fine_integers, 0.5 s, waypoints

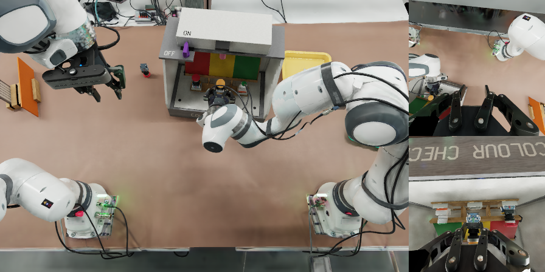R 466 -45 167, 92 -12 -37, 13 99 0, 35. L 236 289 492, -18 -2 -98, -15 99 0, 52. Camera -88 16 1042, 35 1 -94, 0 -100 -1
46564,-4540,16666,1263,19433,-819,3457,23576,28896,49177,2184,-29536,134,5207

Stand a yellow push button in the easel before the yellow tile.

46885,-4281,15814,1202,19578,-959,0,23587,28912,49174,2183,-29537,127,5198
